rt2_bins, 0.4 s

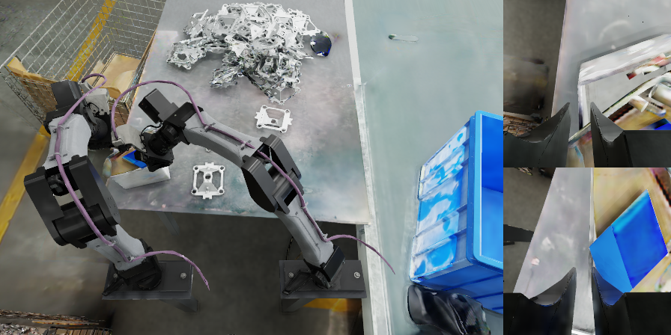R 276 244 115, -19 70 -68, 96 29 3, 14. L 348 367 119, 52 4 -86, 10 -100 1, 18. Camera -150 -18 876, 49 -2 -87, -1 -100 2

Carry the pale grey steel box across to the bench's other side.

0 127 128 128 128 128 127 214 128 128 128 128 129 128 204
